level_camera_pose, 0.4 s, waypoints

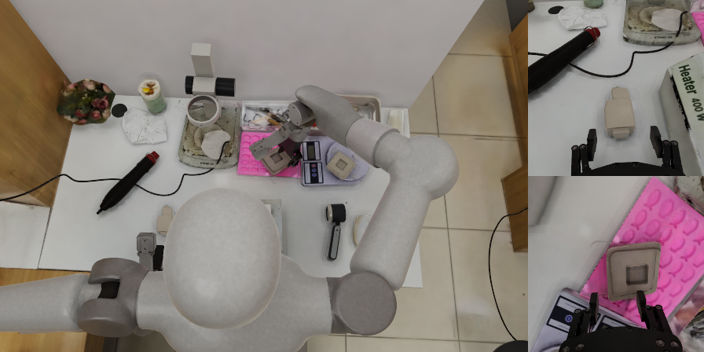R 85 1181 494, -15 98 -9, -53 0 85, 46. L -274 1190 242, 0 54 84, 100 0 0, 65. Camera 1261, 1 94 34, 100 -1 0
R521795373485598491447500585046 L431797310500554584600500500065

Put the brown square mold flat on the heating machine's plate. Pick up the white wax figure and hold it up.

R519804372485598491447500585046 L431808315495554584600500506066
